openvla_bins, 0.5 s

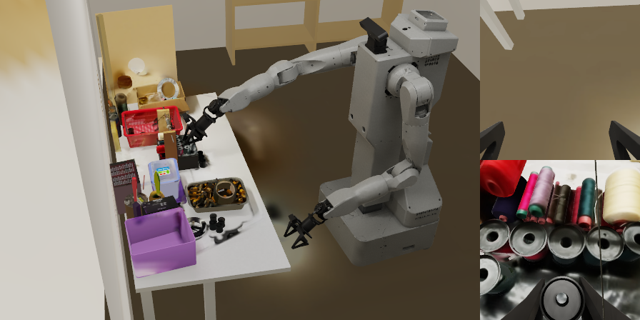R -246 -88 2770, -70 69 19, -35 -56 75, 30. L 235 380 2833, -72 68 13, -30 -49 82, 89. Base. Camera 1708, 0 -80 -61

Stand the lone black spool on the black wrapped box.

126 132 129 127 127 130 56 128 128 128 128 128 128 252 128 128 128
